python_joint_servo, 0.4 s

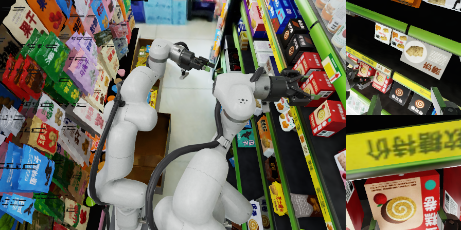R joints -42 -54 21 -138 -73 118 -92, 292 -486 68, -1 -100 2, 100 -1 0, 73. L joints -8 40 -5 -66 -82 75 -99, 591 -187 -154, -48 -88 0, 79 -43 -44, 72. Camera -170 -12 615, 52 1 -85, 4 -100 1
right.servo_j([-0.730, -0.941, 0.360, -2.411, -1.269, 2.052, -1.614])
right.gripper.move(0.073)
left.servo_j([-0.145, 0.698, -0.084, -1.145, -1.437, 1.312, -1.725])
left.gripper.move(0.072)

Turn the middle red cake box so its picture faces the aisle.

right.servo_j([-0.739, -0.931, 0.349, -2.426, -1.293, 2.073, -1.588])
right.gripper.move(0.038)
